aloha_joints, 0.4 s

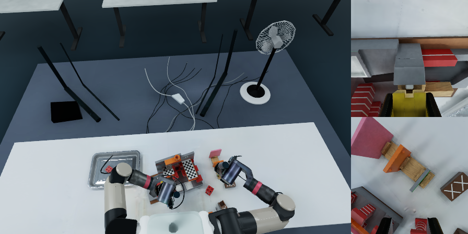R joints -23 -75 15 -125 -52 73 3, 342 -317 167, 34 0 -94, -66 -71 -24, 40. L joints -96 34 -101 -111 47 76 140, 294 43 81, 32 8 -94, -26 97 -1, 32. Camera -96 -14 1426, 57 -3 -82, -8 -100 -2
[-1.673, 0.592, -1.769, -1.943, 0.821, 1.325, 2.436, 0.66, -0.401, -1.303, 0.267, -2.185, -0.912, 1.266, 0.045, 0.83]

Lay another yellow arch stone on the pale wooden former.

[-1.664, 0.586, -1.775, -1.930, 0.813, 1.317, 2.438, 0.00, -0.401, -1.303, 0.267, -2.185, -0.912, 1.266, 0.045, 0.81]
